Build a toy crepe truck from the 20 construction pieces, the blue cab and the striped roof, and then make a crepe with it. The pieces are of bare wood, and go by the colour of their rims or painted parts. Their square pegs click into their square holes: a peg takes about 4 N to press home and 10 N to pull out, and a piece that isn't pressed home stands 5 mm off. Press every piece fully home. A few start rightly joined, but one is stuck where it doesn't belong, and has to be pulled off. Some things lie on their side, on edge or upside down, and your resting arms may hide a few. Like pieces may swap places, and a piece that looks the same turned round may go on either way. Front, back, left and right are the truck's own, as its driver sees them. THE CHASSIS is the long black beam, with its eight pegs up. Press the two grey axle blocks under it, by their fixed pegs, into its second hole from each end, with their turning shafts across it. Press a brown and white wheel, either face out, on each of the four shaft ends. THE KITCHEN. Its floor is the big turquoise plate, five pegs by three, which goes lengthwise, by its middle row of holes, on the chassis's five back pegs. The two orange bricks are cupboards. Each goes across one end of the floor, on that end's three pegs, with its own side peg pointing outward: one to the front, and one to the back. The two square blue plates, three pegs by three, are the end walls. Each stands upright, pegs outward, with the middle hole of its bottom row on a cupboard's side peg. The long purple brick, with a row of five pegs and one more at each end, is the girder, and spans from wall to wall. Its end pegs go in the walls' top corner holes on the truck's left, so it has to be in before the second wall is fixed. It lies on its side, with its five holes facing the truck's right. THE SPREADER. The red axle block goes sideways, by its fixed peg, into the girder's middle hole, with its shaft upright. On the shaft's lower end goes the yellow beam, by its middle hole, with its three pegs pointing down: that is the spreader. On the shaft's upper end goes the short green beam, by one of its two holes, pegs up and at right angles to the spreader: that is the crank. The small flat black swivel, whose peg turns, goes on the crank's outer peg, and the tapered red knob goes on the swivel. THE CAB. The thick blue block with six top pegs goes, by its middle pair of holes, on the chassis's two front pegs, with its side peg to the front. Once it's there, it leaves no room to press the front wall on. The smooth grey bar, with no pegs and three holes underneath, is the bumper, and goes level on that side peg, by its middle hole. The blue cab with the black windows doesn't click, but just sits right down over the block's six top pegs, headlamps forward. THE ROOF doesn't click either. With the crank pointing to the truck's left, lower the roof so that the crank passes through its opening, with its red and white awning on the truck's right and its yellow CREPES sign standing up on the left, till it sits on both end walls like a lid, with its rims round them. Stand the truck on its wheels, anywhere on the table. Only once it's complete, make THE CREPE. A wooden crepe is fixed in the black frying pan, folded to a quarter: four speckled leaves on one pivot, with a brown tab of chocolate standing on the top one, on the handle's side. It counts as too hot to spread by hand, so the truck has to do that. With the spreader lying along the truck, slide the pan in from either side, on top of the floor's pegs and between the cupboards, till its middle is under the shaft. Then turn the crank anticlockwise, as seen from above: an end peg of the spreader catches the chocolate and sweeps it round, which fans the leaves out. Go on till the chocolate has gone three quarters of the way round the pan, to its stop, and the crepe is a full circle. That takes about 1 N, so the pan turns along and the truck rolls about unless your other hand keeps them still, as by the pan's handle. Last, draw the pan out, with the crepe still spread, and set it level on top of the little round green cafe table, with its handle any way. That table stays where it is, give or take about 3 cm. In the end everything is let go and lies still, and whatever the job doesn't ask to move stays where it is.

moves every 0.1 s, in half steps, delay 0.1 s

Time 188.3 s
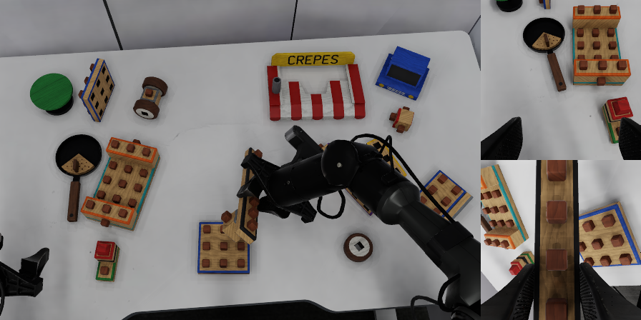C567 R502697313440580504567552447031 L415685295517572567597501475069

R511470455480528533490 L506472506506506504500
R510470461482530533490 L483480517499496514500
R512470465484530533490 L460482526497488524500
R514472473486528531490 L449476543500484530500
R513474481488528527490 L444472559502482530500
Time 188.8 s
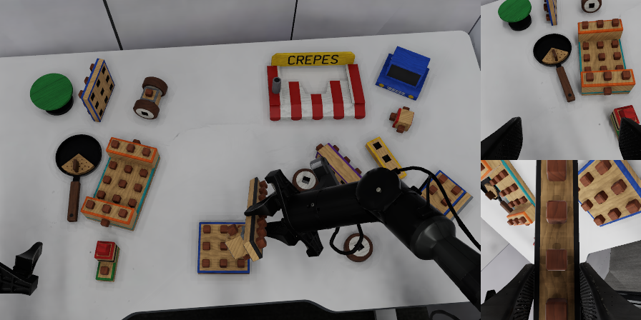C567 R504693303424564506540555427031 L411679299504572569596516478069

R508480493495520518490 L461480548503486520500
R509476511503514510490 L476492559503492514500
R510470527510510507490 L488504571501496512500
R512470531512510505490 L491506574501498510500
R514458539516512505490 L503508578505500510500
